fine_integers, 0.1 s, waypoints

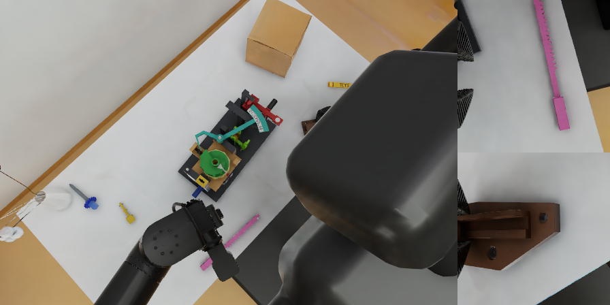R 145 -300 26, 29 41 -87, -82 58 0, 26. L 175 169 148, 1 0 -100, 26 97 0, 31. Camera 140 119 1049, 14 -14 -98, -70 -71 0
14479,-30025,2581,-12228,23587,3279,2595,17485,16877,14786,4075,31035,41,3071

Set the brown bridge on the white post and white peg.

14610,-29921,2669,-12179,23664,3148,679,17501,16875,14795,4051,31037,67,3060
